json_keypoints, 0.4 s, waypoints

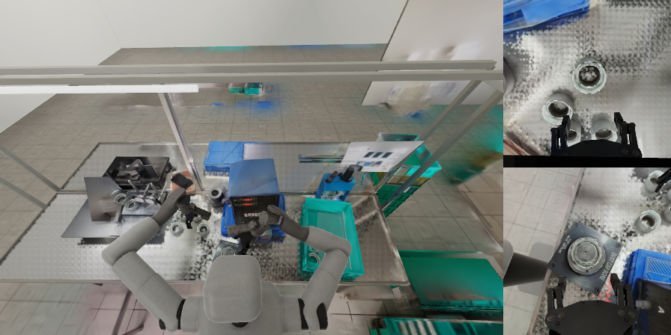R 283 39 194, -18 60 -78, 96 29 0, 72. L 456 322 108, 0 0 -100, -98 21 1, 72. Camera -51 -53 1168, 66 2 -75, 0 -100 -2
{"right": {"points": [304.9, -32.7, 287.7, 238.9, 26.2, 194.6, 326.8, 52.7, 194.3]}, "left": {"points": [456.2, 321.7, 228.4, 410.8, 331.6, 108.6, 500.4, 312.2, 108.2]}}

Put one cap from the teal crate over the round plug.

{"done": true}
